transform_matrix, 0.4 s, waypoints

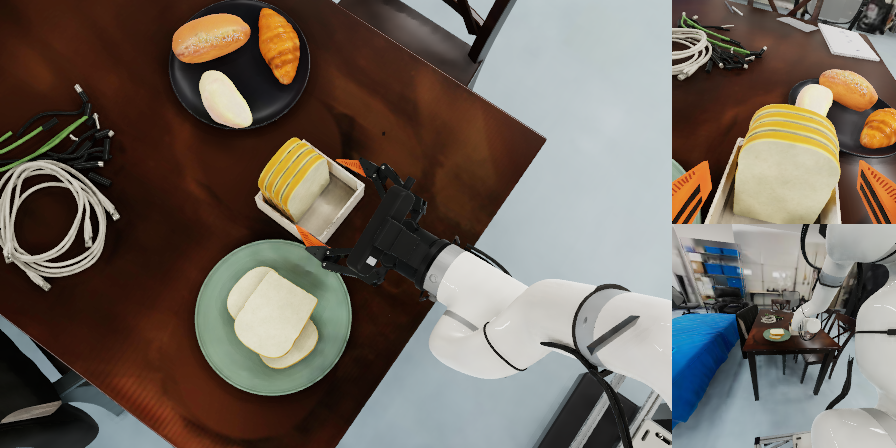R 807 -40 127, 96 -2 -29, 6 -97 24, 119. Camera 558 249 1429, 15 -20 -97, -81 -58 0
matrix: 0.288 0.058 0.956 0.807 0.248 -0.969 -0.016 -0.040 0.925 0.242 -0.293 0.127; gripper: 0.119

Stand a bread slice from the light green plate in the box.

matrix: 0.337 0.180 0.924 0.862 0.438 -0.899 0.015 -0.013 0.833 0.400 -0.382 0.157; gripper: 0.120
